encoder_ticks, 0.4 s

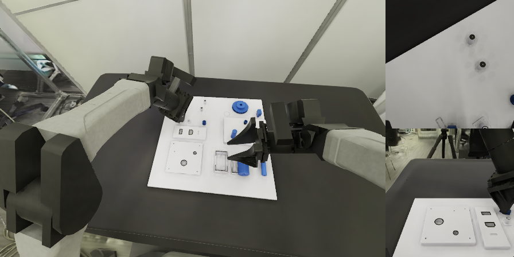R joints 4 117 75 -23 -75 -65, 396 -64 82, 3 97 -24, 100 -3 0, 44. L joints -12 139 117 -36 13 19, 546 118 29, 46 -31 -83, -56 -83 0, 39. Camera 191 13 515, 54 8 -84, 8 -100 -4
2099,3384,2899,1781,1198,1304,44,1917,3626,3378,1633,2191,2265,39

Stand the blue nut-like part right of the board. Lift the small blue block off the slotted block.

2099,3384,2899,1781,1198,1304,44,1914,3640,3380,1635,2185,2265,31
